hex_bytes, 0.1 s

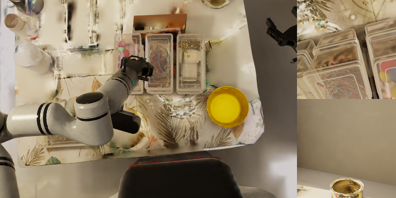R 274 654 302, -37 29 88, 92 -1 39, 64. L -85 721 224, 17 82 55, -96 1 28, 4. Camera 866, -9 98 16, 100 9 0

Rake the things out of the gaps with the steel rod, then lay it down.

8008008008008008000008427E87D2800800800FFF
